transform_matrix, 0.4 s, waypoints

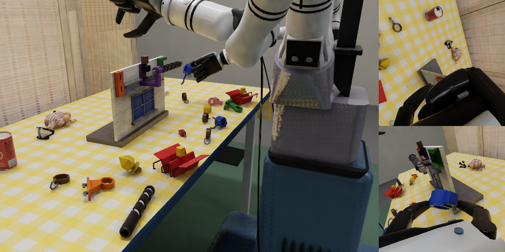R 423 -243 149, 33 93 -14, 89 -36 -29, 34, tips -7 72 134, -6 128 141, -14 89 85, -32 88 81, -51 93 79. L 364 265 338, 66 -14 -73, 66 -36 66, 29, tips 13 70 134, 15 122 140, 20 86 84, 37 87 77, 55 94 73. Camera -49 878 391, 36 -86 -35, -92 -39 0
right matrix: 0.315 0.889 0.333 0.423 0.026 -0.359 0.933 -0.243 0.949 -0.285 -0.136 0.149; gripper: 0.034; thumb: -0.007 0.072 0.134; index: -0.006 0.128 0.141; middle: -0.014 0.089 0.085; ring: -0.032 0.088 0.081; little: -0.051 0.093 0.079
left matrix: 0.357 0.657 0.664 0.364 0.923 -0.358 -0.142 0.265 0.144 0.663 -0.734 0.338; gripper: 0.029; thumb: 0.013 0.070 0.134; index: 0.015 0.122 0.140; middle: 0.020 0.086 0.084; ring: 0.037 0.087 0.077; little: 0.055 0.094 0.073

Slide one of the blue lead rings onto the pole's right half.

right matrix: 0.103 0.960 0.260 0.428 0.243 -0.278 0.930 -0.234 0.965 -0.033 -0.262 0.160; gripper: 0.000
left matrix: 0.358 0.657 0.663 0.364 0.922 -0.360 -0.142 0.265 0.145 0.663 -0.735 0.338; gripper: 0.033
